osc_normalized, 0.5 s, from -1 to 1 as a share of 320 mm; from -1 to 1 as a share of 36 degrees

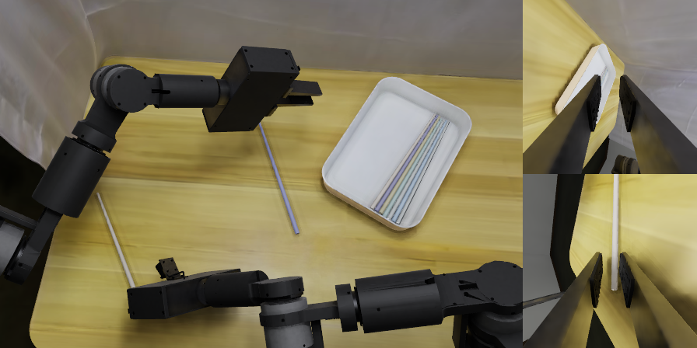R 240 222 24, 4 75 -66, 37 -62 -69, 17. L 559 -33 169, 35 -82 -46, 13 -44 89, 18. Camera 91 14 857, 42 3 -91, 7 -100 0

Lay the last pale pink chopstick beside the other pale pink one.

[0.003, -0.005, 0.038, 0.001, 0.001, -0.001, 0.59, 0.000, 0.000, 0.000, 0.000, 0.000, 0.000, 0.59]
